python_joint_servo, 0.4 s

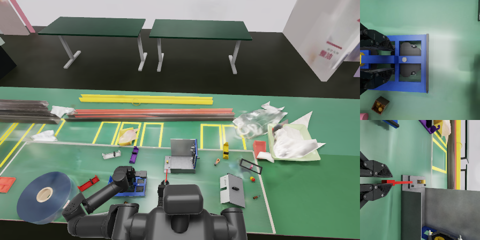R joints -9 -4 72 -94 -34 10 -74, 348 115 48, 87 3 -49, 3 -100 0, 14. L joints -5 69 -30 -125 -25 47 -76, 321 355 56, 0 0 -100, -100 -7 0, 42. Camera -105 0 1324, 64 2 -77, 4 -100 1
right.servo_j([-0.162, -0.069, 1.264, -1.638, -0.599, 0.170, -1.295])
right.gripper.move(0.014)
left.servo_j([-0.094, 1.212, -0.529, -2.190, -0.437, 0.815, -1.330])
left.gripper.move(0.042)

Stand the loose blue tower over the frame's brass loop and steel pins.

right.gripper.move(0.000)
left.servo_j([-0.094, 1.212, -0.529, -2.190, -0.437, 0.815, -1.328])
left.gripper.move(0.004)
